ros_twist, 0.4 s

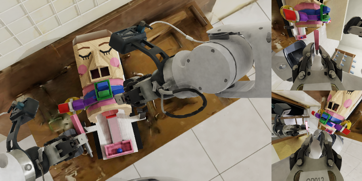R 352 -18 396, 13 65 -75, 33 -74 -59, 24. L 300 88 342, 29 -70 -66, -1 -69 72, 13. Camera 175 1 1114, 25 -6 -97, -25 -97 0

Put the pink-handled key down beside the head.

right_twist: {linear: {x: 0.035, y: -0.139, z: 0.000}, angular: {x: 0.01, y: -0.24, z: 0.03}}
right_gripper: {position: 0.024}
left_twist: {linear: {x: 0.030, y: 0.104, z: -0.030}, angular: {x: 0.25, y: 0.17, z: 0.34}}
left_gripper: {position: 0.000}
